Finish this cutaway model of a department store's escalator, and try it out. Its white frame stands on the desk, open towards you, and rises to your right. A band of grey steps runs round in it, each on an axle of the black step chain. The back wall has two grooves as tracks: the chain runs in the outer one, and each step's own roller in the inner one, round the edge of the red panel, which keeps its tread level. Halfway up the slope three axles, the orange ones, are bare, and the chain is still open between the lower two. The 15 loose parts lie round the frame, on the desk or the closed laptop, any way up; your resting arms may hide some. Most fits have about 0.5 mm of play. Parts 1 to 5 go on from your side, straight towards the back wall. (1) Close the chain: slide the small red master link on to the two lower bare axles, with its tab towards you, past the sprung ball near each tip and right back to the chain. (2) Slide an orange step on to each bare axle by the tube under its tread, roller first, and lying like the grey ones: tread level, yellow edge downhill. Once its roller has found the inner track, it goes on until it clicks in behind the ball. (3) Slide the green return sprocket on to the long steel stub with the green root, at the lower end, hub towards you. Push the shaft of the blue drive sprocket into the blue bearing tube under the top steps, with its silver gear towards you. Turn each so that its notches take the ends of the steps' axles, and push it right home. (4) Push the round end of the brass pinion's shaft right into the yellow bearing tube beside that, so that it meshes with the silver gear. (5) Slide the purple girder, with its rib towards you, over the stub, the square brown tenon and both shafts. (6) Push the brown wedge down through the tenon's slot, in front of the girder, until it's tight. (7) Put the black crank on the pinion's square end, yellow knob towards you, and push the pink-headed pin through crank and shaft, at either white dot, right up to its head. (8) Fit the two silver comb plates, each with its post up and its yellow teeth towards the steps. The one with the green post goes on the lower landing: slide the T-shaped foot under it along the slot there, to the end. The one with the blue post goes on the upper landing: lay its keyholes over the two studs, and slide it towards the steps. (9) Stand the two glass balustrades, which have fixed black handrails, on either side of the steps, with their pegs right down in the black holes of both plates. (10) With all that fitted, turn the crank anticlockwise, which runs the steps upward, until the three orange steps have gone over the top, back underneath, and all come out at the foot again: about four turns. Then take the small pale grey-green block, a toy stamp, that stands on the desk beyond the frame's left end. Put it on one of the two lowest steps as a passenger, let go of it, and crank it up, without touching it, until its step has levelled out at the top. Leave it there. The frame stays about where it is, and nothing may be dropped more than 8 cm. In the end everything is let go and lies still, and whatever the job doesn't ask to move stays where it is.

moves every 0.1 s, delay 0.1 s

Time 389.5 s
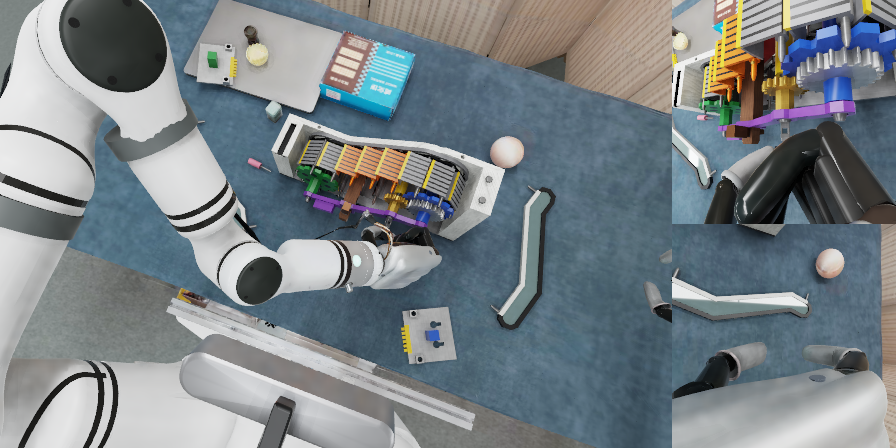C575 R612634268477581554530453583031e581582157 L520654287480578560582547467016e460555295

L502500503
L501499503
L501500502
L502500503
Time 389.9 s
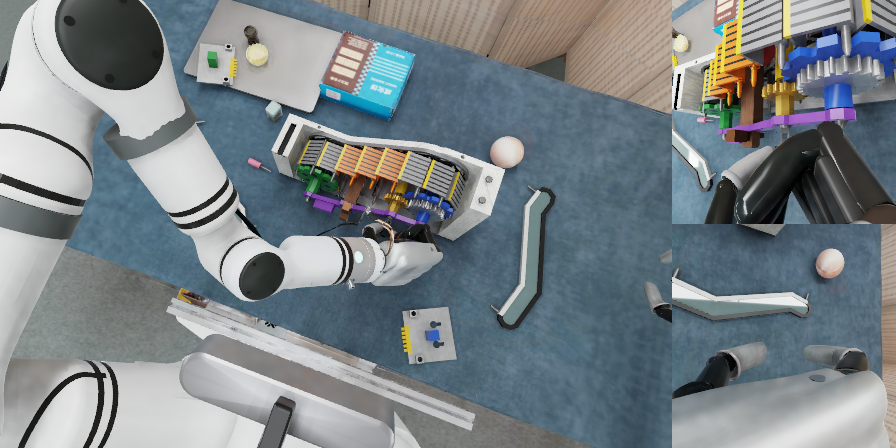C575 R612634268477581554530453583031e581582157 L521654288480578560582547467016e460554295

L501500503
L501500503
L501500502
hold
